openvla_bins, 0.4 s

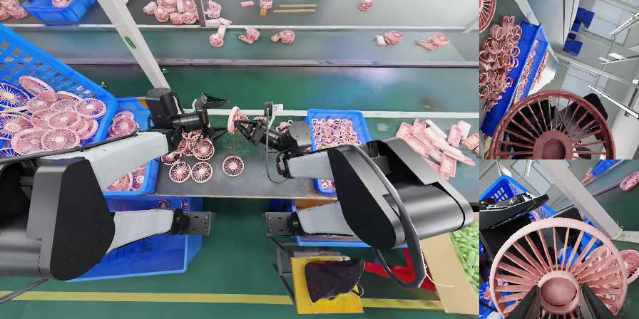R 0 -121 447, -89 -44 10, 27 -36 89, 26. L -48 -145 454, 94 -24 26, 3 -68 -74, 98. Camera 554, 0 -35 -94

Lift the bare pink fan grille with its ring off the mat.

128 128 128 128 128 128 0 128 128 128 128 128 128 255
